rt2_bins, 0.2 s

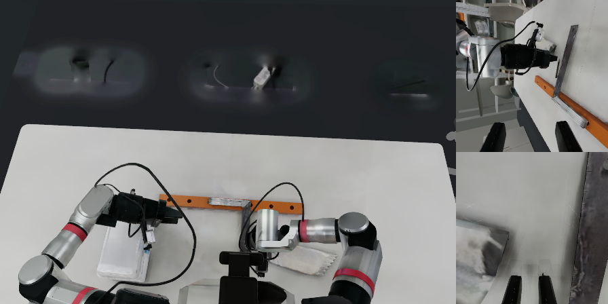R 261 -93 30, 0 1 -100, 4 100 1, 16. L 301 194 241, -6 -93 -37, -8 37 -93, 49. Camera 27 6 1352, 42 3 -91, 4 -100 -1

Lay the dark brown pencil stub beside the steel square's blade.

0 121 123 127 128 128 128 207 128 128 128 128 128 128 106
